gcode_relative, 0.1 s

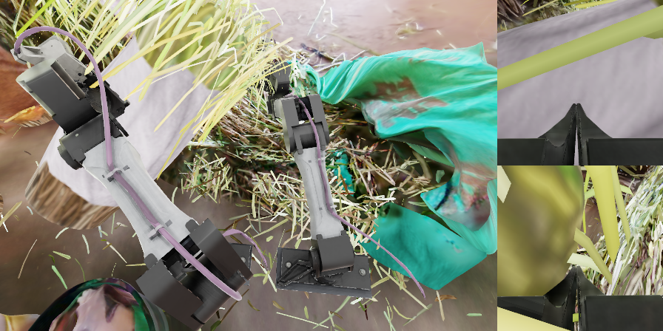R 545 173 199, 23 96 15, 59 -2 -80, 0. L 282 355 410, 86 39 -33, 48 -83 29, 0. Camera -85 2 842, 45 8 -89, 10 -99 -4

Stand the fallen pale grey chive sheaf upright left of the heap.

T1 G91 G1 X0.7 Y-0.6 Z-0.1 A-0.3 B0.2 C-0.1 S0.0
